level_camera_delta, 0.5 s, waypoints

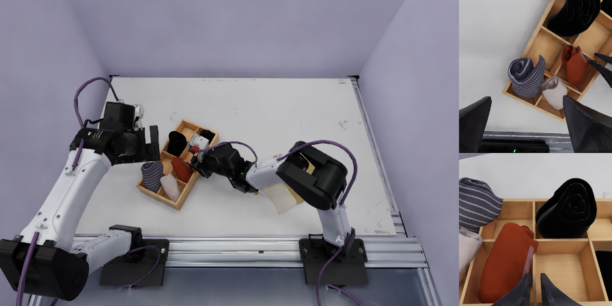R -131 799 380, -86 32 41, 43 0 90, 14. L -264 686 348, -2 88 48, 100 -2 8, 85. Camera 860, 0 89 46, 100 0 0

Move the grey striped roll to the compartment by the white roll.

R521439490499500499541 L494490500504497502501
